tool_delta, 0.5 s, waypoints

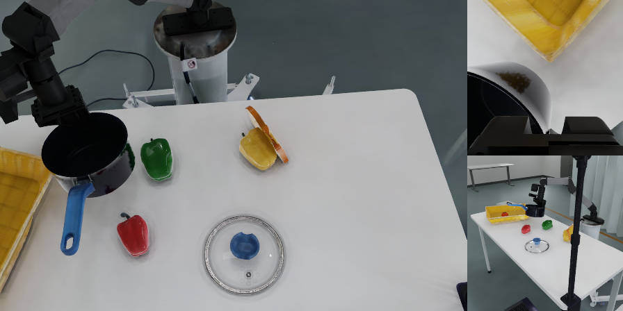R -299 849 543, 20 91 -37, -39 42 82, 10. Camera 971, 1 87 48, 100 -1 0

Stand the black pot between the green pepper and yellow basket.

R507517532491500498490
